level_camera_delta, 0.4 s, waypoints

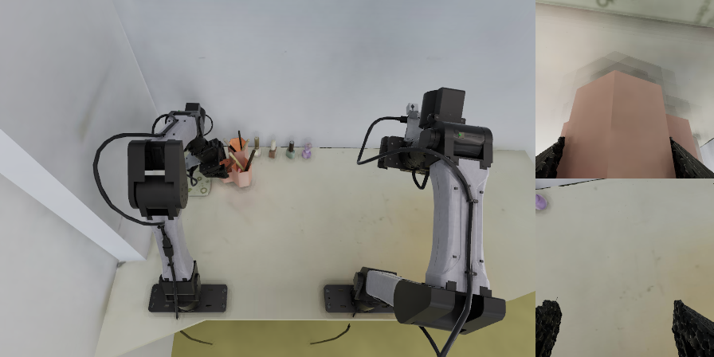R 317 563 402, 8 87 49, 98 0 -17, 70. L -117 794 521, 43 90 5, -13 1 99, 56. Camera 856, 2 85 52, 100 -3 0

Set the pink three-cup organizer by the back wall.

R500500500500500500501 L496499541506479497460
